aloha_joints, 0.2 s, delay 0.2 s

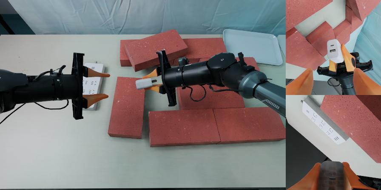R joints 18 104 -65 72 47 30, 354 -15 177, 20 79 -58, -78 -23 -58, 28. L joints -6 80 -51 -68 53 -33, 306 107 238, 36 -76 -54, 75 -10 65, 52. Camera 64 3 647, 46 0 -89, -1 -100 0
[-0.113, 1.402, -0.896, -1.182, 0.927, -0.573, 0.52, 0.321, 1.811, -1.142, 1.250, 0.825, 0.523, 0.28]

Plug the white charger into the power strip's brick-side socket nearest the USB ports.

[-0.131, 1.580, -1.011, -1.375, 1.063, -0.659, 0.52, 0.296, 1.791, -1.133, 1.457, 0.934, 0.604, 0.00]
